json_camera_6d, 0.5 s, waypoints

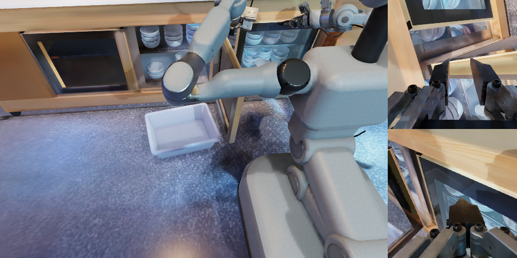R 445 -543 1192, -67 -21 71, 68 -57 47, 0. L 183 -449 1072, 17 -8 98, -18 98 11, 23. Camera 1198, 0 -64 -77
{"right": {"position": [0.445, -0.543, 1.192], "rotation": [-0.302, -0.796, -0.525, 0.676, -0.567, 0.471], "gripper": 0.000}, "left": {"position": [0.183, -0.449, 1.072], "rotation": [0.969, 0.192, -0.155, -0.176, 0.978, 0.110], "gripper": 0.023}}

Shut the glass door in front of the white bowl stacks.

{"right": {"position": [0.445, -0.543, 1.192], "rotation": [-0.302, -0.795, -0.525, 0.676, -0.567, 0.470], "gripper": 0.000}, "left": {"position": [0.231, -0.415, 1.105], "rotation": [0.957, 0.225, -0.185, -0.225, 0.974, 0.026], "gripper": 0.024}}
